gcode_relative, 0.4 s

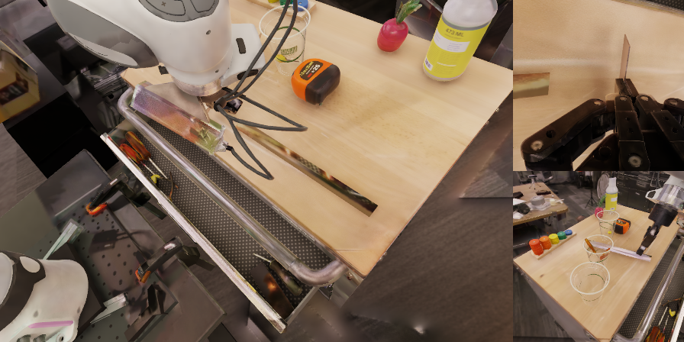R 465 33 36, 11 47 -88, -26 86 43, 2. Camera 320 -372 451, 20 46 -86, 71 -68 -20

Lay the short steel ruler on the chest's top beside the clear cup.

G91 G1 X0.1 Y0.6 Z-7.7 A0.0 B0.0 C0.0 S0.0
